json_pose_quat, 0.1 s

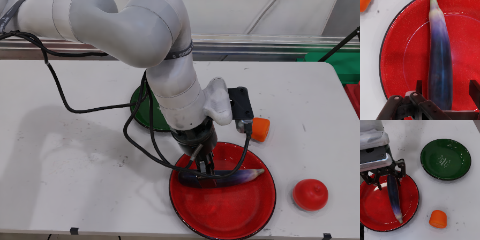R 439 -96 77, 14 -22 -97, -86 -52 0, 66. Camera 141 -191 627, 55 31 -77, 48 -88 -1
{"arm": {"position": [0.439, -0.096, 0.077], "rotation": [0.063, 0.863, -0.488, 0.116], "gripper": 0.066}}

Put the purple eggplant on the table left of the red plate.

{"arm": {"position": [0.443, -0.101, 0.046], "rotation": [0.065, 0.858, -0.497, 0.112]}}
